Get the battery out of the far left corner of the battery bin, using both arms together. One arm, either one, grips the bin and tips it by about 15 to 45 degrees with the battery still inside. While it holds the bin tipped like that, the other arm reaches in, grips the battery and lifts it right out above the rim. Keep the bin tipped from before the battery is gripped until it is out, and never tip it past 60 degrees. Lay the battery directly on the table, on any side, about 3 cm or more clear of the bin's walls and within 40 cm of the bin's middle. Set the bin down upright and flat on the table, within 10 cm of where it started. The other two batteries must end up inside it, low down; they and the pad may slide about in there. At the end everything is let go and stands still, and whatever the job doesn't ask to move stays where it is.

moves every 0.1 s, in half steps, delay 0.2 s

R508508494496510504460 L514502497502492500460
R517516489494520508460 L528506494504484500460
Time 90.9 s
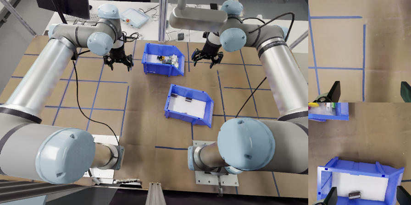C566 R569658375495599491599503486087 L454659370493599491600506495088

R537536474485546519460 L561512487512466497460
R554552461480568529490 L591518481516450497490
R571566450474590537473 L619524473522434497460
R581576441468604544489 L636526468526422495475
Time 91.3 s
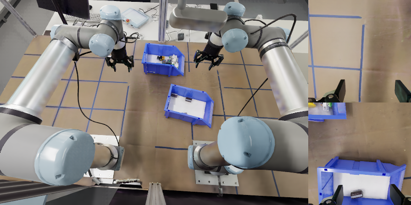C566 R572662372487598487595509470052 L460661369495600494600506507053

R589582439467614548500 L648530466528416494487
R591586437465618550500 L654530465528412494487
R593586437465620552500 L656530463528412494500
R593586437465622552500 L658530463528412494500
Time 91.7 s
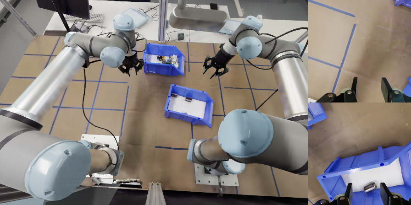C566 R583672365462591486569518430045 L477664365497600503591501540034

R595586439465622552500 L658532463528410494500
R595586439465622552500 L658532463530410494500
R589588443465616548500 L658534463530410494500
R581590447466610546500 L658534463530410494500
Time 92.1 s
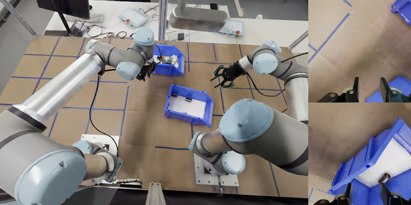C566 R595683358439579499521515403045 L496668361495599514570493571034

R552594461474588537500 L654530465530412494500
R527596474480568529500 L652528468528416494500
R503584488487544519500 L627524473524430495500
R488572497493526512500 L605518478520442495500
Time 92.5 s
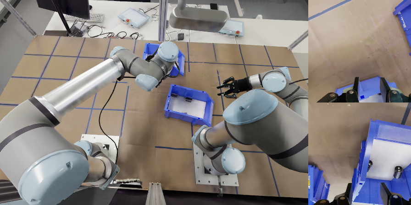C566 R602693353430570515484504401045 L513672357491597522544484589034

R486548501496514506500 L569512484514462497500
R488530501498508504500 L543508490508476498500
R492516500 L524504495504488500500
R496508500 L512502497502494500500
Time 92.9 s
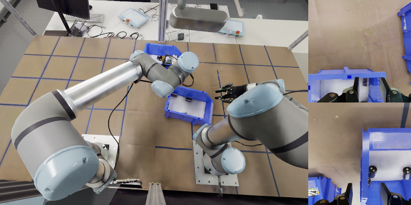C566 R601701352429567520473500404045 L525674355487595527522476595034

R498504500 L506500500
hold
hold
hold
